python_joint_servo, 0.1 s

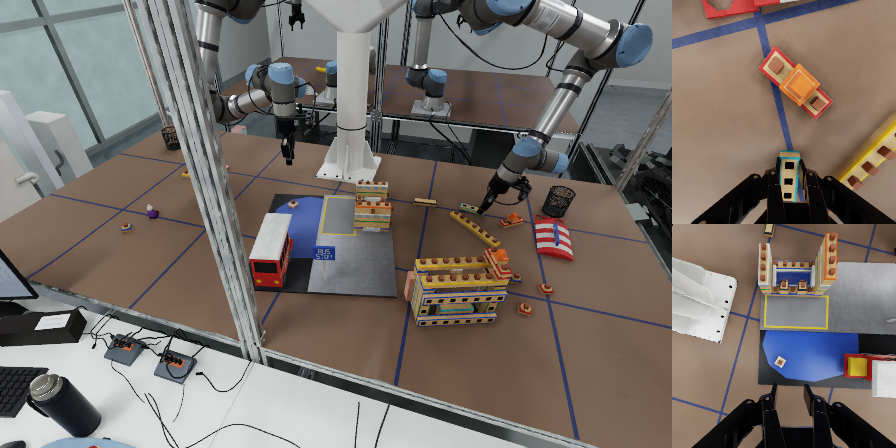R joints 35 -50 115 -115 114 -40, 401 -124 234, 0 1 -100, 97 23 0, 45. L joints -29 -62 -96 -168 -118 -152, 205 599 22, -6 -25 -97, 97 -26 0, 31. Camera 1442 365 842, -75 -23 -62, -29 96 0
right.servo_j([0.615, -0.869, 2.011, -2.013, 1.988, -0.705])
right.gripper.move(0.045)
left.servo_j([-0.505, -1.088, -1.677, -2.931, -2.059, -2.658])
left.gripper.move(0.031)

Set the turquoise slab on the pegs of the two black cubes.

left.gripper.move(0.000)
